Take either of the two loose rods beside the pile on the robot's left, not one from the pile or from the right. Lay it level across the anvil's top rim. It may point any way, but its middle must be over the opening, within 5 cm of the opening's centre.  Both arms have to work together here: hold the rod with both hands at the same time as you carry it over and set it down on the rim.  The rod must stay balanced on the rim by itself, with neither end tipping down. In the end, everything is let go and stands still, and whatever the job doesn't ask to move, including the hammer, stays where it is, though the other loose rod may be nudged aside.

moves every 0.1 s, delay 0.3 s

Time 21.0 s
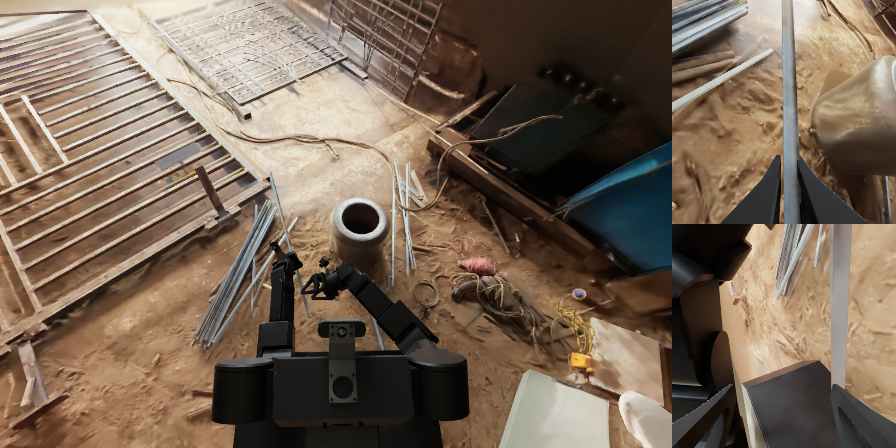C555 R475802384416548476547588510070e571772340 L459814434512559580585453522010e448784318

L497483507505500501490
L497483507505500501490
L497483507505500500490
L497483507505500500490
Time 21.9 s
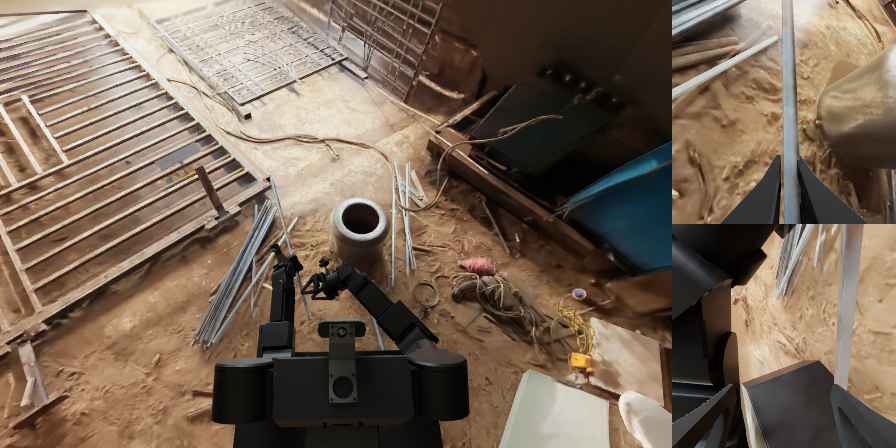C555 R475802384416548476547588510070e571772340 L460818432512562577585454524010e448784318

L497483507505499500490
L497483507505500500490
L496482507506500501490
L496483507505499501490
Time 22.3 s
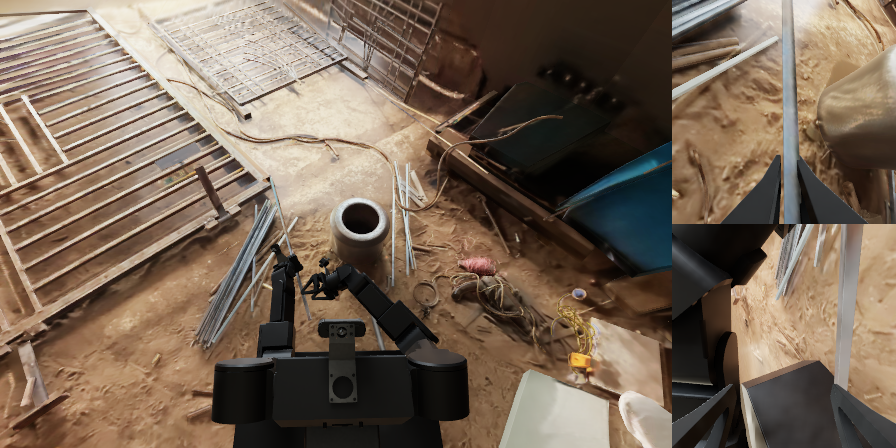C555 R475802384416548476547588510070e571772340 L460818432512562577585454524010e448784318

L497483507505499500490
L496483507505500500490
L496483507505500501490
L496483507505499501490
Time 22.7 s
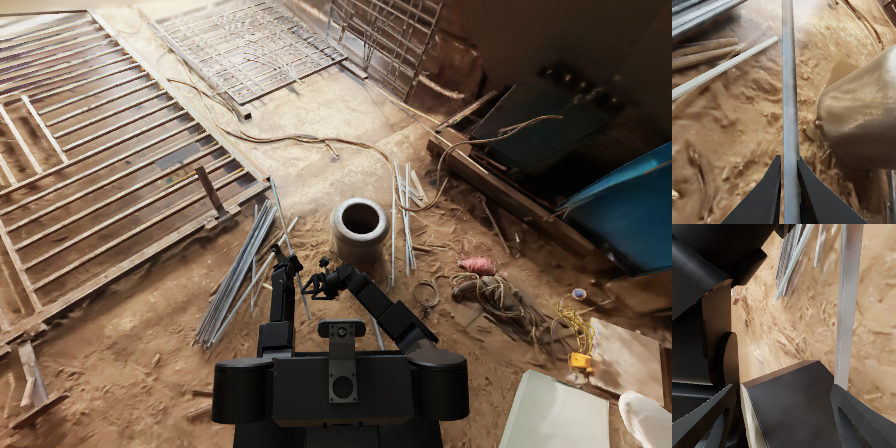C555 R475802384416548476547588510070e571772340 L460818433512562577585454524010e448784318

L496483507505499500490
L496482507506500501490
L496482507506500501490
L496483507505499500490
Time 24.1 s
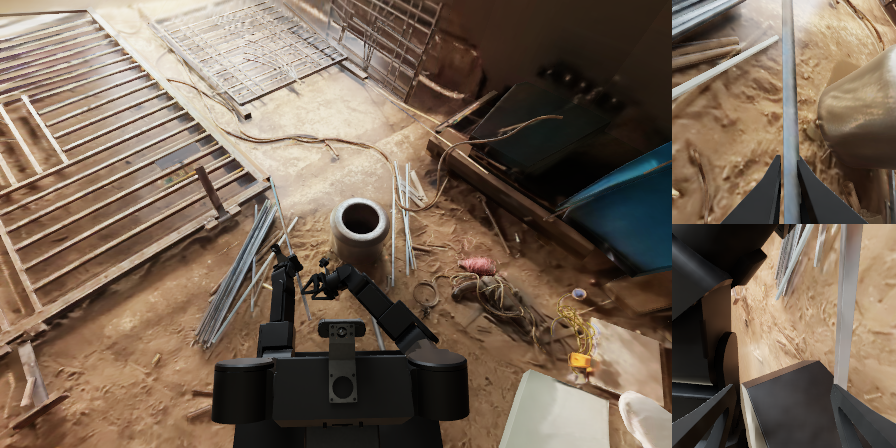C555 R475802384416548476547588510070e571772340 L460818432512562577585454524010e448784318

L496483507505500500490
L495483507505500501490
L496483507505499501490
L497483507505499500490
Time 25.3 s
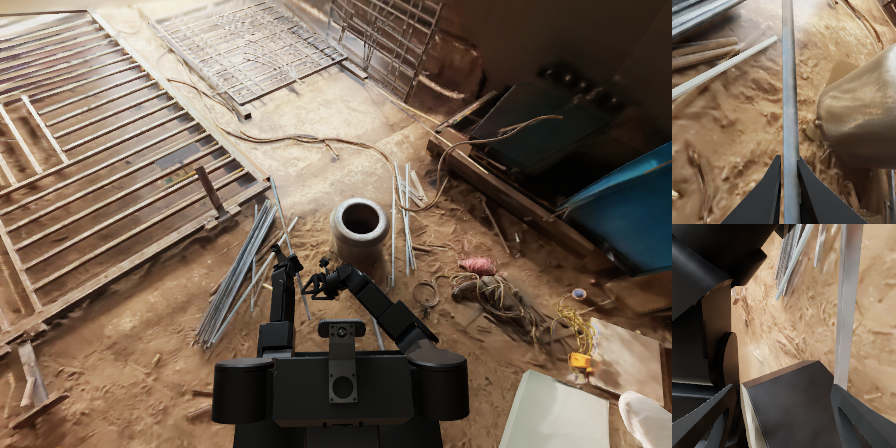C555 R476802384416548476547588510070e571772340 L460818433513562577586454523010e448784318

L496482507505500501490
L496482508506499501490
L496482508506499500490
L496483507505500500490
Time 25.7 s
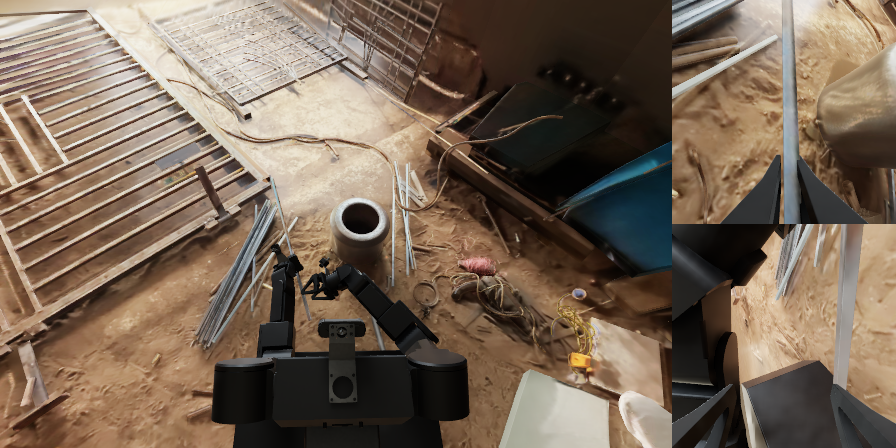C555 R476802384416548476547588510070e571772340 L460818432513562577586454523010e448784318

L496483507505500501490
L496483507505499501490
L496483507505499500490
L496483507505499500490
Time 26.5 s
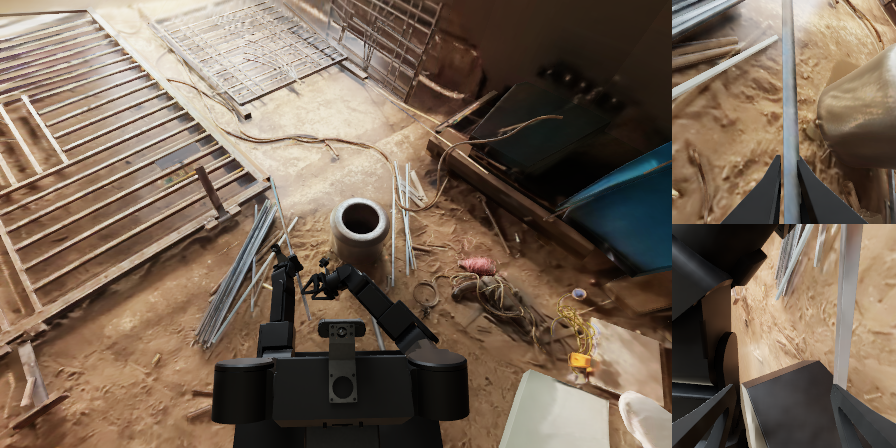C555 R476802384416548476547588510070e571772340 L460818432512562577586454524010e448784318

L496483507505499501490
L496483507505500501490
L496482507505500500490
R500514496503498501500 L496482507505500500490
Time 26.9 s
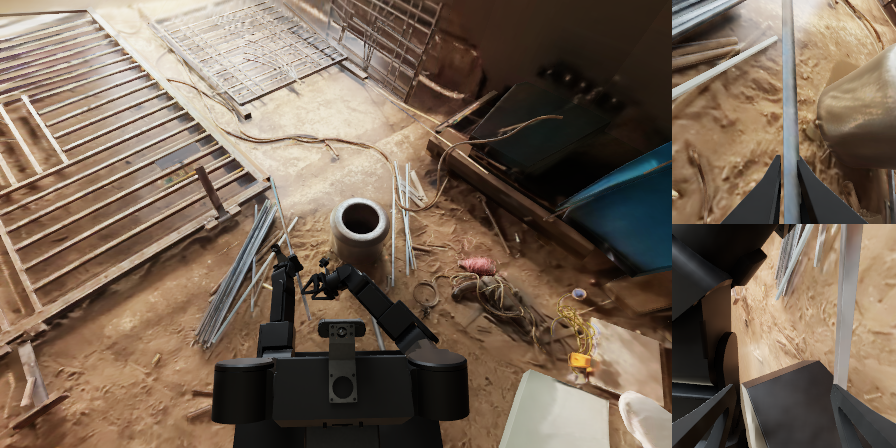C555 R476802384416548476547588510070e571772340 L460818433512562577586454524010e448784318

R501529493505495502500 L496482508506499501490
R503535491502496500500 L496482508506499501490
R500536489500497498500 L496483507505499500490
R495530487501497500500 L496483507505499500490
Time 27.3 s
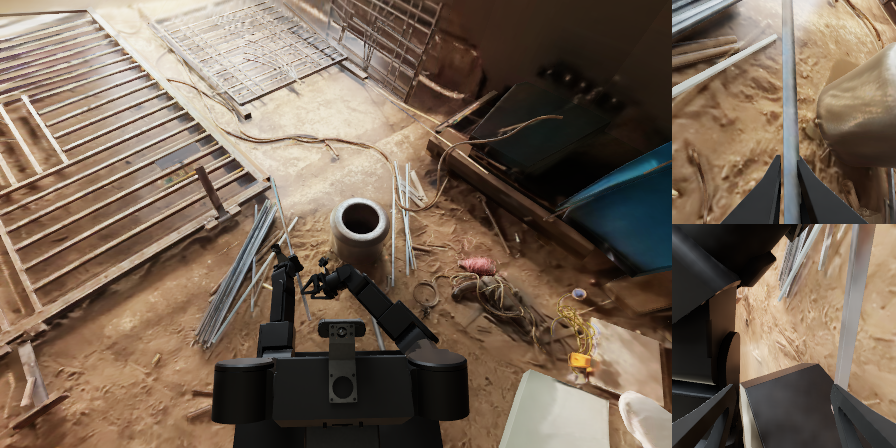C555 R475801385415546477544589514070e571772340 L460818432513562577586454523010e448784318

R494527488501497500500 L495483507505499501490
R492522488 L495483507505499501490
R490516490 L496483507505500500490
R488511491 L496483507505500500490
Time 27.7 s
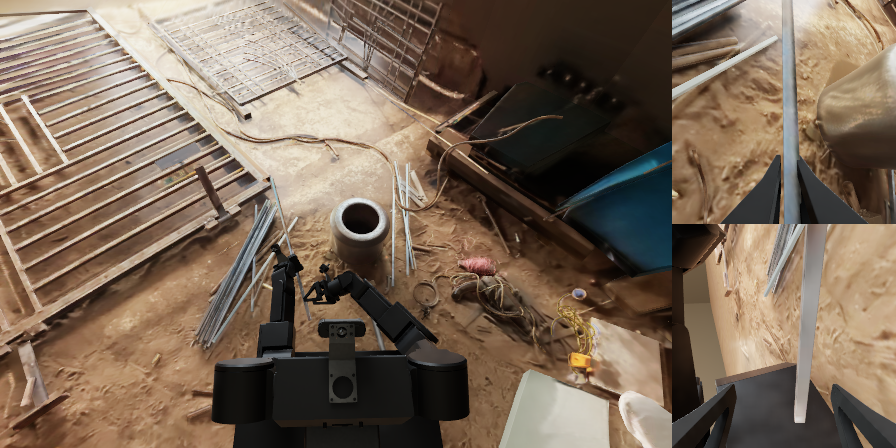C555 R477813383415547475543588521070e570773339 L460818433512562577586454523010e448784318

R487508490500498500500 L495482507505499501490
R487508490 L495483507505499501490
R489508491 L496482508506500500490
R489507492 L496482508506500500490
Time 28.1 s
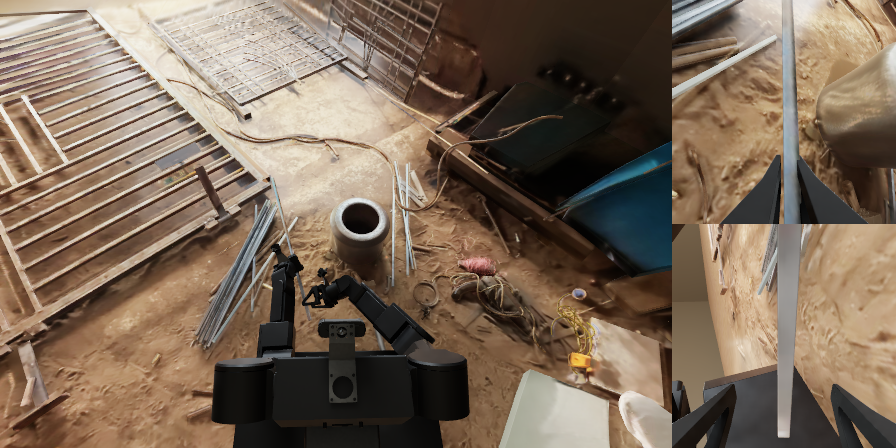C555 R475818382416547474543588522070e567773339 L460818432513562577586454523010e448784318

R489507491 L496483507505499501490
R490505492 L496484507505499501490
R492504492499499500460 L496483507505499500490
R494503493500499500460 L496483507505499500490
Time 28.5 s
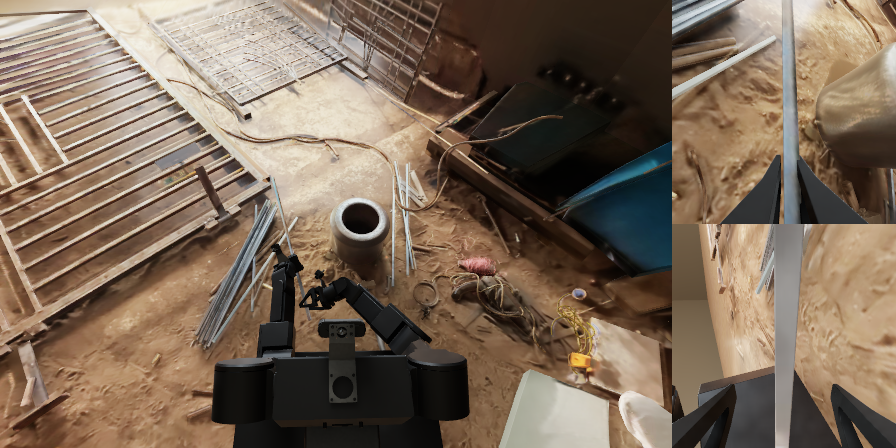C555 R472820381416547474543588523070e565773339 L460818433513562577586454523010e448784318

R495503493500499500460 L496483507505499500490
R495503493499499500465 L495483507505500501490
R494503493499499501481 L495483507505500501490
R494502493500499501489 L496483507505500500490
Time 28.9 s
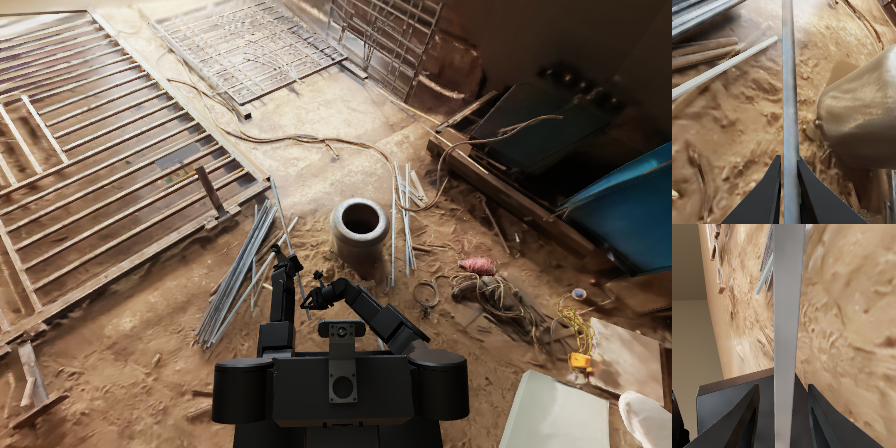C555 R472821380416548474543588523035e564773339 L460818433512562577586454524010e448784318

R494502493499499500489 L497483507505500500490
R494502493499499500489 L497483507505499500490
R494501493 L497483507505499500490
R494501493 L496483507505499501490
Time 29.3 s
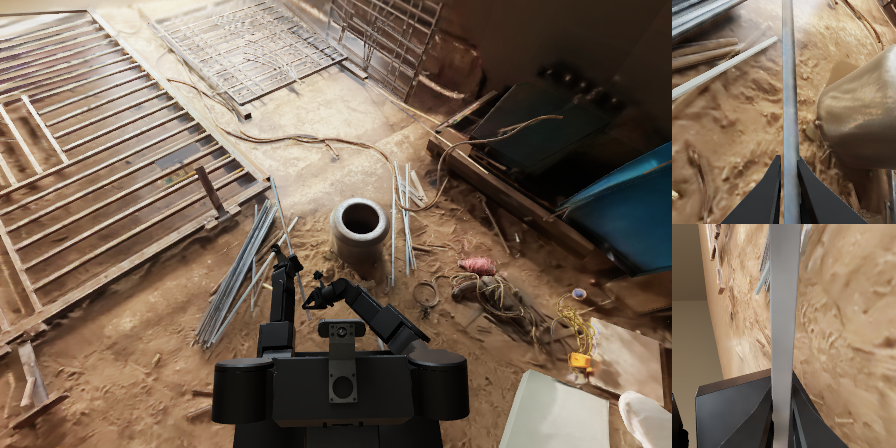C555 R472821380416548474543588523011e564773339 L460818433512562578586454523010e448784318

R494501493 L495483507505499501490
R494501493 L495483507505500500490
R494501493 L495483507505500500490
R494501493 L496483507505499501490
R495501493 L497483507505499500490
R495501494 L496483507505500500490
R495500495 L495482508505500501490
R495500495 L496481509505500501490
R496500495 L497481509505499500490
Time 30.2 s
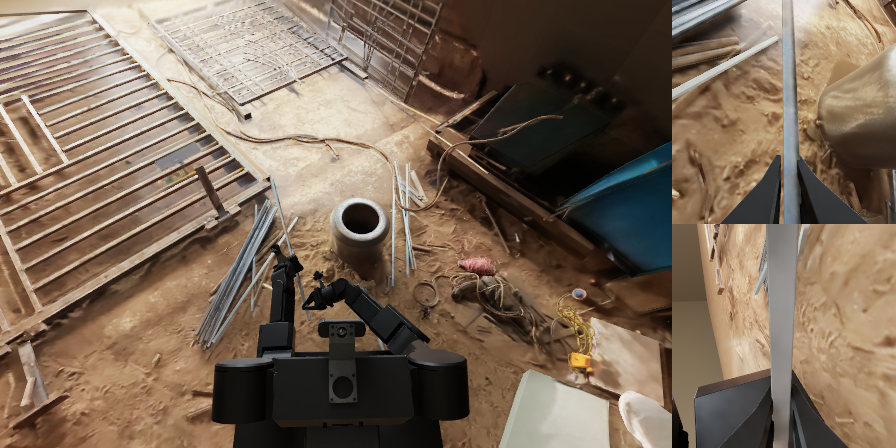C555 R471821380416548474543587522011e564774339 L460818432512562577586454524010e448784318

R496499495 L497481509505499500490
R496500495 L496480509505500500490
R496500495 L496481509505500500490
R496500495 L496480509506499501490
R496500496 L496480509506499501490
R497500496 L496480509506499500490
R496500496 L496480509506499500490
R496500496 L496480509506499500490
R496500496 L496480509506499501490
R498486499499503501490 L507467515505504500490
R500474503498507501490 L519455521504508500490
R503462508499510502490 L529440529506512500490
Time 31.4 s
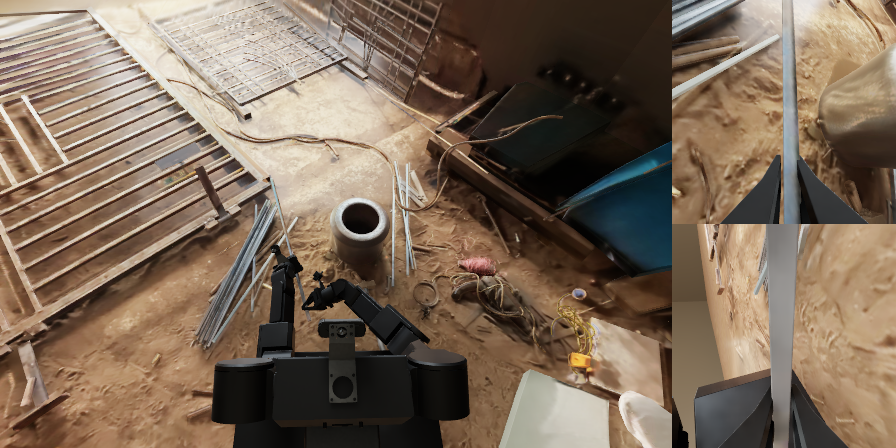C555 R471822380416548474543587522011e564774339 L459819432512562577586454524010e448784318

R506458511500510502490 L537431533508513500490
R508459510500511502490 L541432532508513499490
R509463508499511502490 L545436529507514499490e498481537
R512473505499510502490 L546447526507512499490e499480535
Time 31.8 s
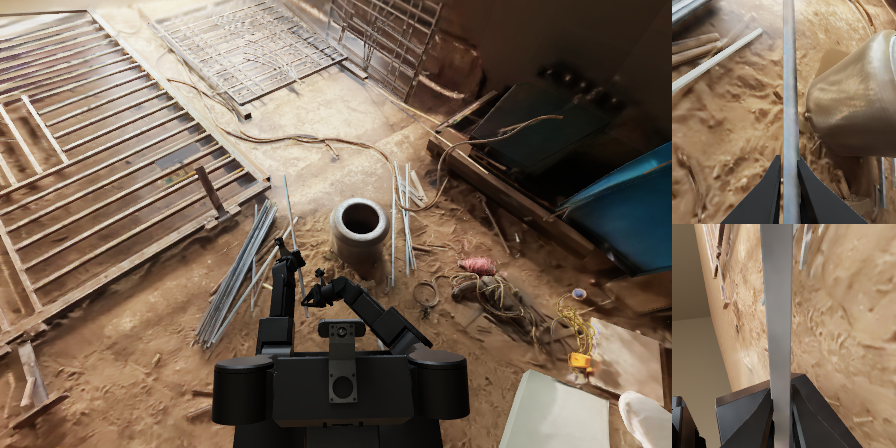C555 R471816381415549480547587514011e566775336 L464814434519565573587455518010e447782322

R512483503498508502490 L543457524506512500490
R511489500497507501490 L540466520504511498490
R513495499497507501490e505507485 L542471518504510498490
R516497501498507501490e505507484 L545472518505510498490
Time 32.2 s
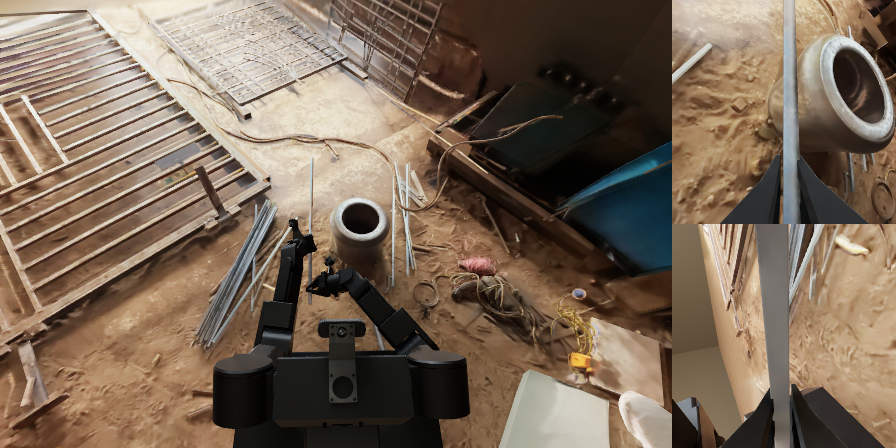C555 R476800390412548498548588504010e571776334 L479798443532564570589455500010e446776334

R515499501498507501490 L544473518505510498490
R515501501499506501490 L544476518504509498490e509477529
R517503502499506501490 L545478517504509498490e509475530
R514504500499505501490 L541479515505509500490
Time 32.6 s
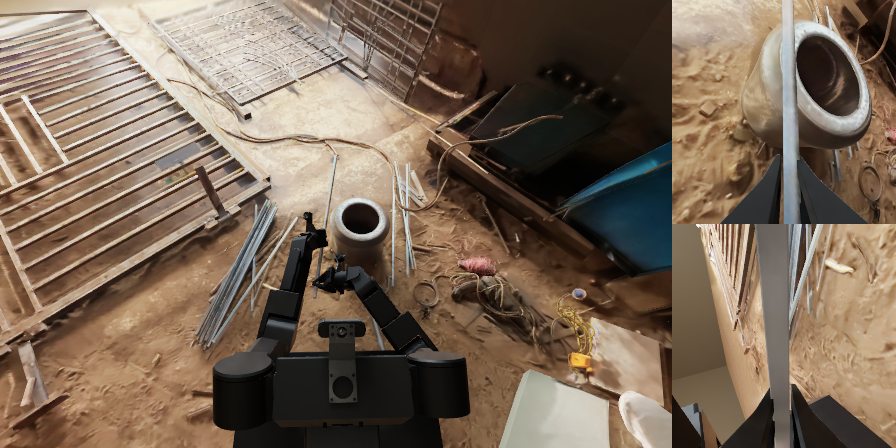C555 R482797394412548509547588496010e573777330 L493796447542565563589455488010e449771342

R513507500499505500490 L540483514504508499490
R515509500498506500490 L543487514503509498490
R511507498498504500490 L536487513502507498490
R506511495499501501490 L525494510501504499490
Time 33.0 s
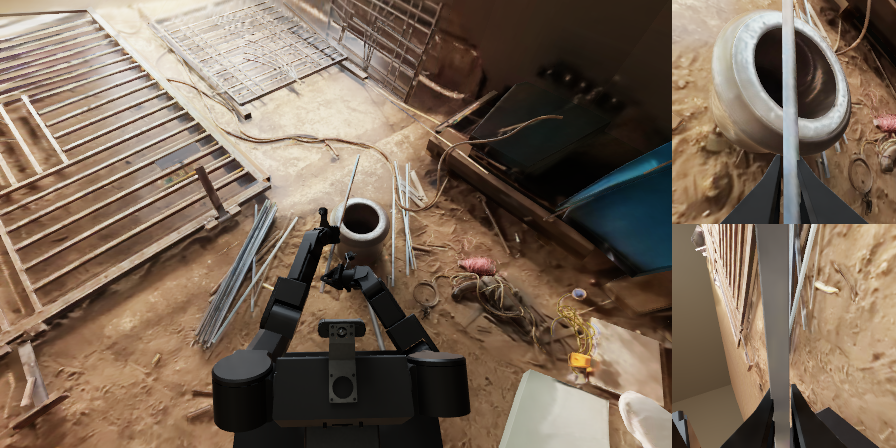C555 R490798399414547519547588491010e575778327 L506796450549565558587456477010e452764350

R501516493499500501490 L519502508501503498490
R498518491 L514507505
R495516490498497501490 L508506504500500499490e503485512
R493510491500497501490 L506501505e501486511
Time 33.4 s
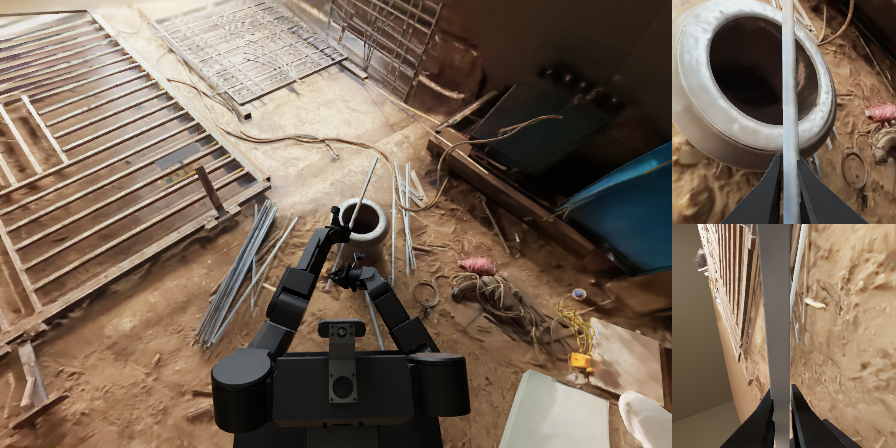C555 R496801403416548527546588487011e577779325 L516800452554566553584455470010e457757357

R492506494 L506497506502501500490
R491503494 L505497505
R491503493500497501490 L504498504
R491500494500497502490 L504495504501500499490
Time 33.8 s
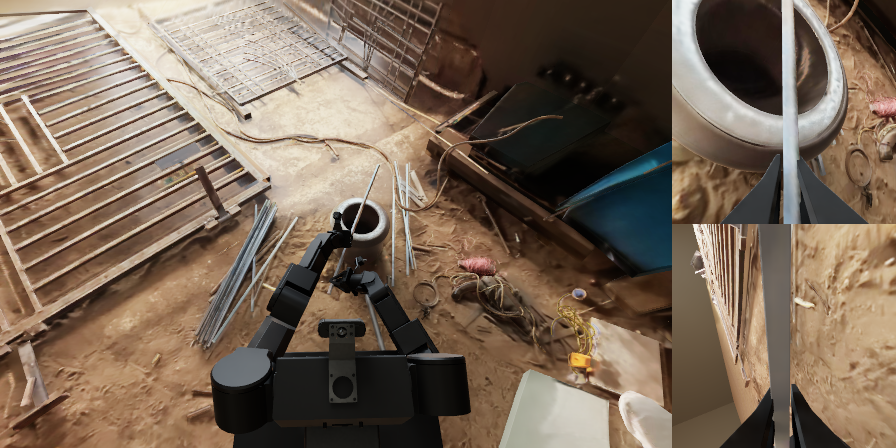C555 R497808402417549526546587485011e577779323 L518807451554567551584454471010e458753360

R491498495501498502490 L504494504
R491497496 L505493505
R491497496501498502490 L504495504
R491498496500497501490 L503498503500500499490
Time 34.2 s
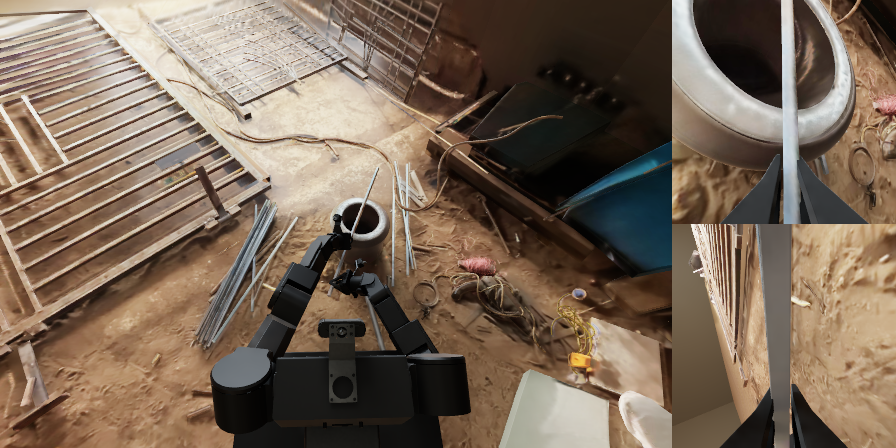C555 R497811401417549526547587484011e577780323 L518811450554567550584454471010e458752361

R491499495500497501490 L503501501
R491499495500497502490 L503501501
R490499494500497502490 L502502500
R490498493500497501490 L503500500
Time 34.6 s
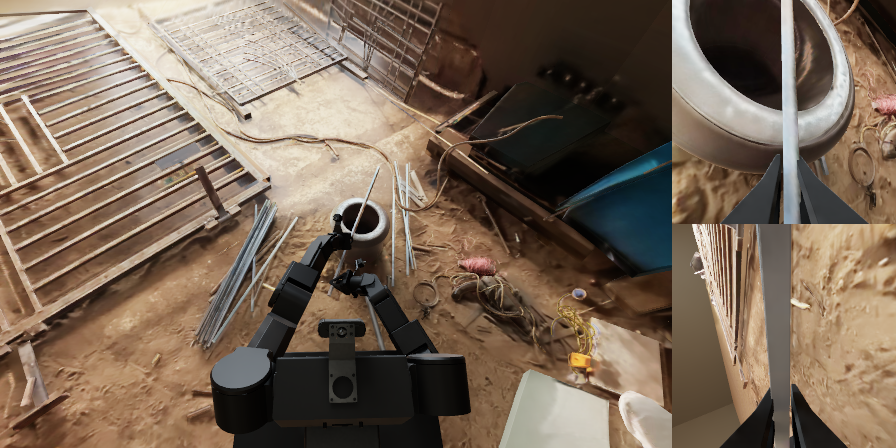C555 R497811402417549527546587485011e577780323 L518811451555566550583453470010e459751362

R490498493500497501490 L503500500
R490497493499497502490 L503500500
R490497493499497502490 L503500500
R490498493500497501490 L503500499
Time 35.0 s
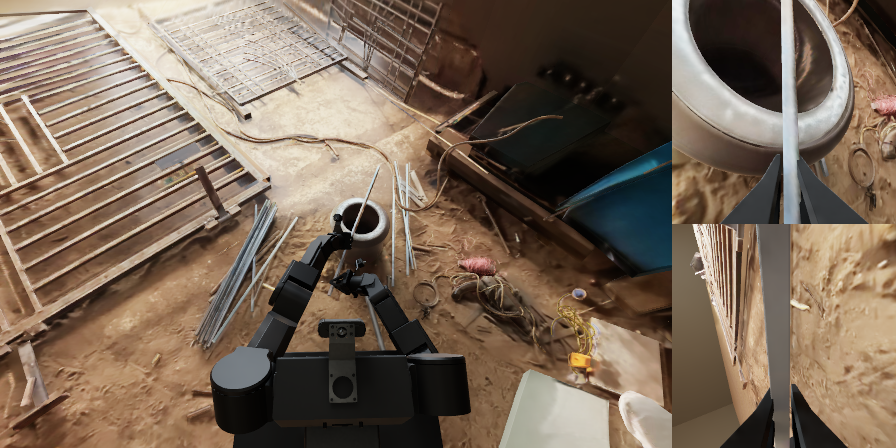C555 R497812402417549527546587485011e577780323 L518811451556566551583453470010e459750362

R490498493500497501490 L503500499
R490497492499497502490 L502501499
R489497492499497502490 L502502499
R490498493500497501490 L502502499
R490498493500497501490 L503500499
R490497492499497502490 L503500499
R490497492499497502490 L502501499
R490497493500497501490 L502502499
R490499492500497501490 L502505498
R489501491499497502490 L502506498
R489502490499497502490 L501508497
R488501490499496502490 L501508497
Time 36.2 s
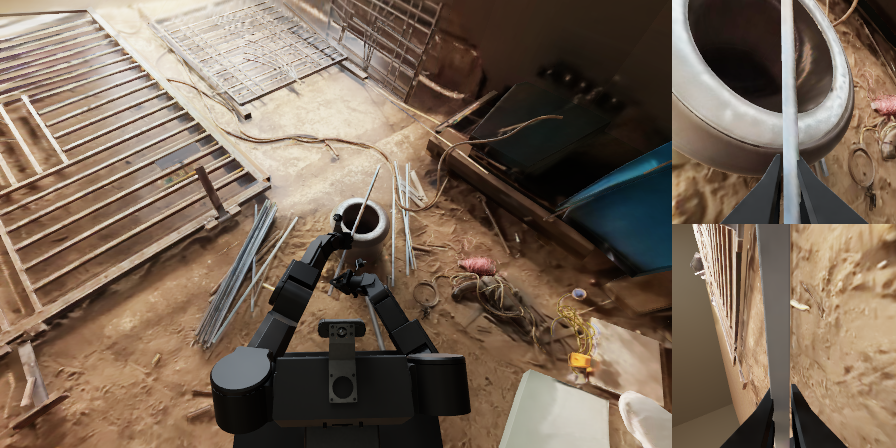C555 R497812402417549527546587485011e577780323 L519811451556566551583453470010e460749363

R500500500500500500490 L500500500500500500490
L500500500
L503497500
L500497501
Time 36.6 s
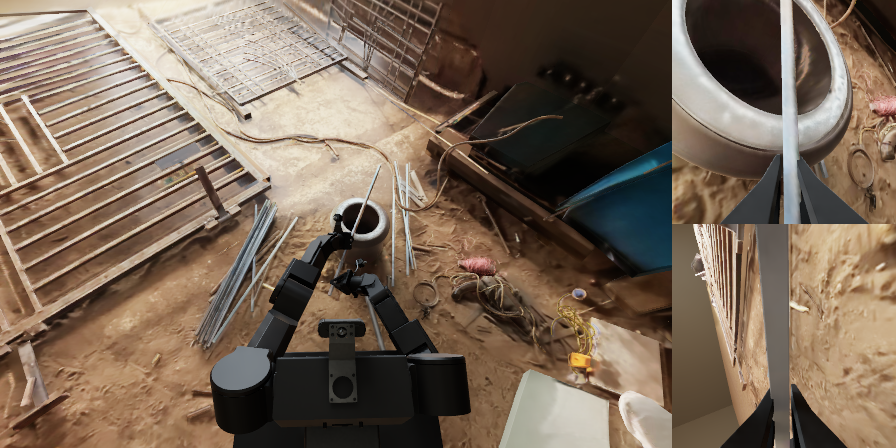C555 R497812402417548528546587486010e577780323 L519811451556565551583453469010e460748363

R500499499500500501540 L500495501501500499514
R501498499500500501540 L500493501501500499512
R509495497500500500540 L498489498501500499510
R516490496500500500522 L493492492
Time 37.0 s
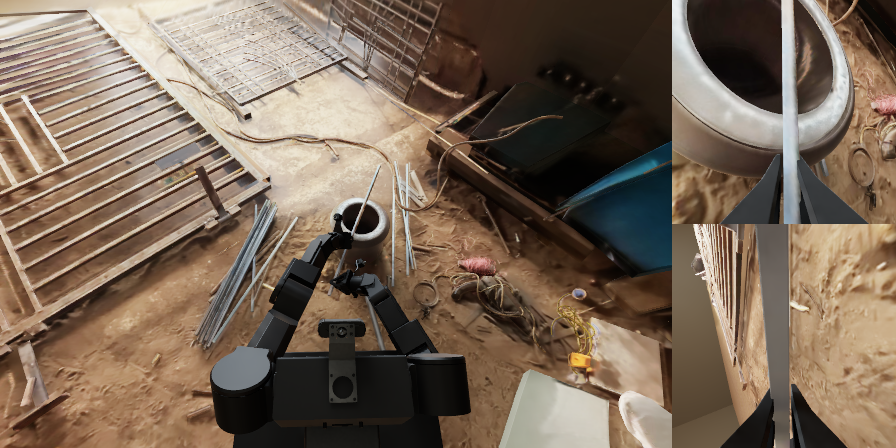C555 R497812402417548527546588486014e577780323 L519811451556566550583453469011e460748363

R523484497502501500508 L487493488501499498538
R531484498 L483490489501499499538
R534480496 L479483487501499499524
R536476496 L477479485501499498505
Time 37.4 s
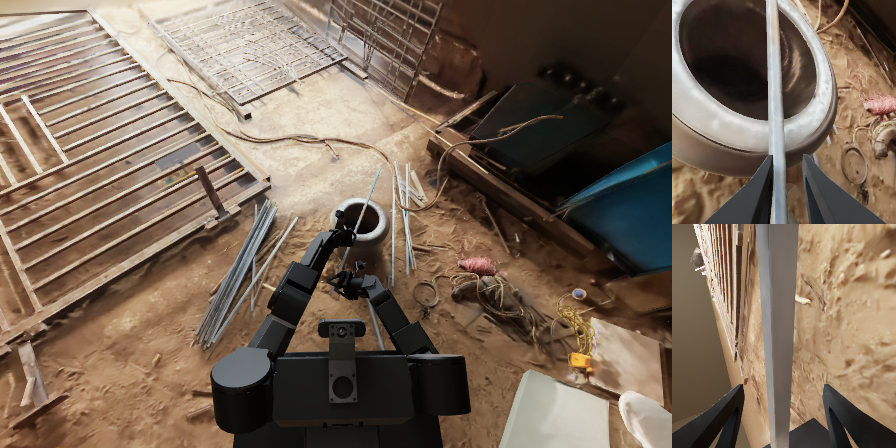C555 R498811399416548525546588486058e578780321 L519805450556566550583454468028e457753360

R535474497 L472483481502499498500e468522476
R531476499 L470490480e468519477
R524479500 L472496481
R519483500 L482498482
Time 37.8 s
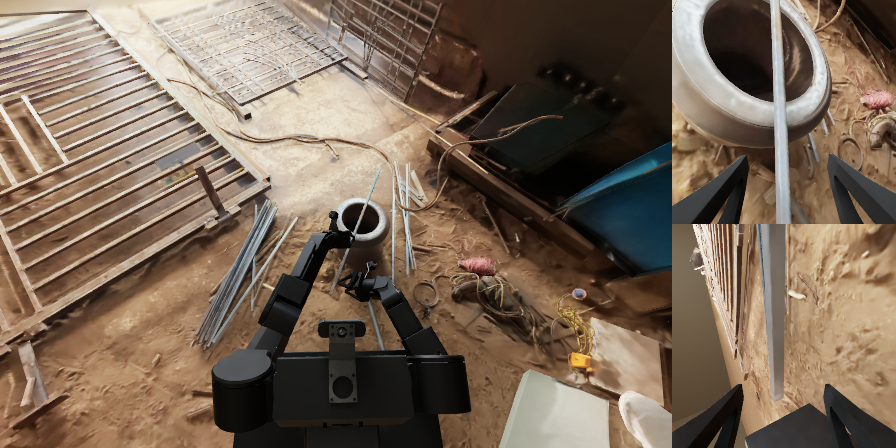C555 R509805395416549525547587485059e586778316 L513798445557565550582453468059e450763352

R517486501 L485499484
R516488502 L487500486
R514490502 L484503490
R512490502 L484505491
